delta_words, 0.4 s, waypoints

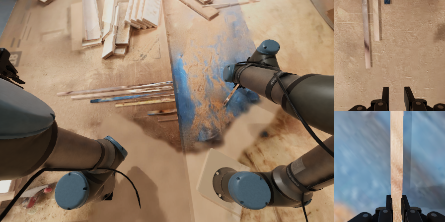R 426 764 459, 3 100 0, 78 -3 -62, 14. L -635 525 328, 0 100 0, 10 0 -100, 23. Camera 755, 0 93 36, 100 0 0

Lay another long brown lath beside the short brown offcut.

R left 1 up 4 away 1 tipaway 0 close 14 L right 0 tipaway 0 open 1
